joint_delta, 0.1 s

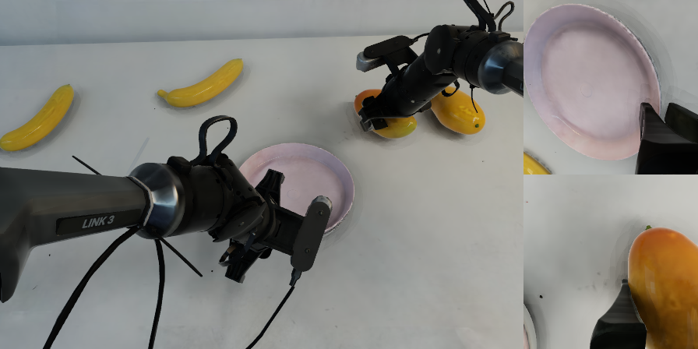R joints 14 139 -113 12 44 -20, 556 -141 24, 39 21 -90, 45 -89 -1, 60. L joints -40 107 -58 19 24 58, 321 57 31, 37 -17 -91, -83 39 -41, 18. Camera 1 42 564, 62 3 -78, 1 -100 -4

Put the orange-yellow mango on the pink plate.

R501498502502490504459 L500500500500500500501
